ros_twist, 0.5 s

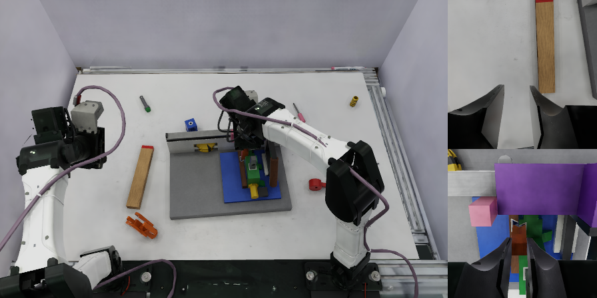R 347 -53 124, 46 4 -89, 8 -100 0, 18. L 269 338 203, 64 -10 -76, -17 -99 -1, 30. Camera -168 9 954, 52 0 -86, -1 -100 0

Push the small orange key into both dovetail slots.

right_twist: {linear: {x: 0.000, y: 0.000, z: -0.021}, angular: {x: 0.00, y: 0.00, z: 0.00}}
right_gripper: {position: 0.000}
left_twist: {linear: {x: 0.000, y: 0.000, z: 0.000}, angular: {x: 0.00, y: 0.00, z: 0.00}}
left_gripper: {position: 0.030}
